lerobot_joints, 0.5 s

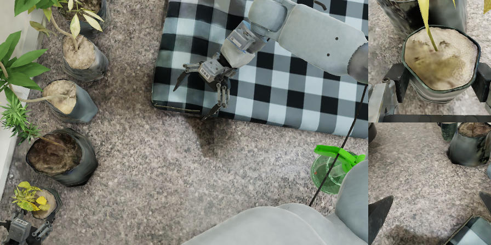R joints -24 44 -38 61 30 27 -72, 381 -146 191, -21 82 -53, 97 26 0, 101. L joints 71 -41 3 -62 -31 -29 34, 350 286 68, 55 -66 -51, -77 -64 0, 58. Camera 115 4 1329, 20 -10 -97, -47 -88 0
{"right_j1.pos": -23.6, "right_j2.pos": 44.1, "right_j3.pos": -38.2, "right_j4.pos": 60.8, "right_j5.pos": 30.3, "right_j6.pos": 27.0, "right_j7.pos": -72.4, "right_grip.pos": 99, "left_j1.pos": 71.4, "left_j2.pos": -41.2, "left_j3.pos": 3.4, "left_j4.pos": -62.0, "left_j5.pos": -31.2, "left_j6.pos": -29.2, "left_j7.pos": 33.9, "left_grip.pos": 58}

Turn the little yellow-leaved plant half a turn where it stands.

{"right_j1.pos": -23.6, "right_j2.pos": 44.1, "right_j3.pos": -38.2, "right_j4.pos": 60.8, "right_j5.pos": 30.3, "right_j6.pos": 27.0, "right_j7.pos": -72.4, "right_grip.pos": 100, "left_j1.pos": 71.3, "left_j2.pos": -41.4, "left_j3.pos": 3.2, "left_j4.pos": -62.0, "left_j5.pos": -31.2, "left_j6.pos": -29.6, "left_j7.pos": 34.0, "left_grip.pos": 18}
